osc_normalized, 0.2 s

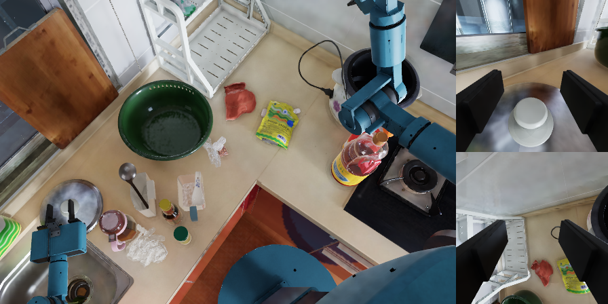R 628 -530 434, 51 -33 -80, -86 -21 -46, 50. L 685 437 85, 92 -36 -14, -36 -93 0, 56. Camera 207 139 1074, 32 -22 -92, -56 -83 0

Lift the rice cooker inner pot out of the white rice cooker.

[-0.045, -0.245, -0.105, 0.166, -0.071, -0.190, -0.38, 0.000, 0.000, 0.000, 0.000, 0.000, 0.000, -0.56]
